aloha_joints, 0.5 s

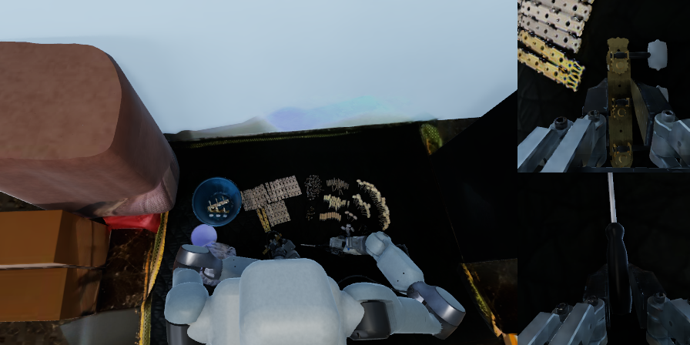R joints -72 37 -5 76 0 12 -42, 230 -278 16, 9 56 -83, 99 -16 0, 17. L joints 37 -78 77 -84 -67 31 -73, 268 -53 31, 59 -1 -81, -65 -61 -46, 18. Camera 69 47 1551, 33 -2 -94, -4 -100 1
[0.642, -1.367, 1.339, -1.463, -1.175, 0.548, -1.279, 0.18, -1.259, 0.639, -0.089, 1.335, 0.005, 0.212, -0.734, 0.17]

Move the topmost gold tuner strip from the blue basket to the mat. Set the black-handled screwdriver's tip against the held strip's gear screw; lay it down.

[0.641, -1.368, 1.339, -1.462, -1.176, 0.547, -1.280, 0.30, -1.257, 0.640, -0.089, 1.331, 0.005, 0.214, -0.735, 0.34]
